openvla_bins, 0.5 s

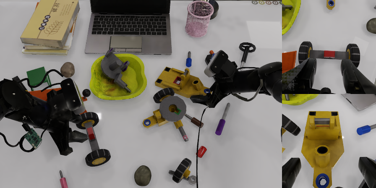R 184 -24 847, -60 6 80, 53 -72 45, 89. L -151 82 694, 47 34 81, 35 78 -52, 36. Camera 726, 0 -56 -83

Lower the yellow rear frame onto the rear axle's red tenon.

128 135 138 128 129 128 254 128 128 128 128 128 128 106
